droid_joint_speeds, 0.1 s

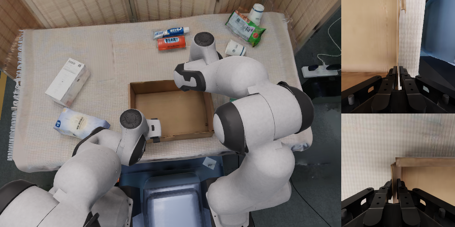R joints 5 15 3 -134 -2 148 53, 510 -167 82, 0 0 -100, -100 -3 0, 7. L joints -16 -17 -22 -175 -16 158 22, 248 95 82, 0 0 -100, -100 -3 0, 5. Camera 9 -17 1184, 30 -2 -95, -9 -100 -1

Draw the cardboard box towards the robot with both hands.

[0.02, -0.02, 0.00, -0.04, -0.01, -0.01, 0.01, 1.00, 0.00, 0.00, 0.00, 0.00, -0.01, 0.00, 0.00, 0.99]
